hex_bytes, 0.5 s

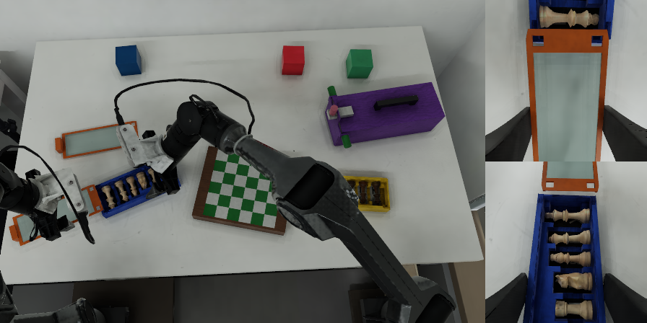R -210 820 284, -59 77 -26, -42 -2 91, 69. L -372 807 211, 11 99 6, 42 1 -91, 63. Camera 853, 0 93 37, 100 0 0

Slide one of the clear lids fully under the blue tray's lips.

800800800800800800B017F48018867F47FE829BDD
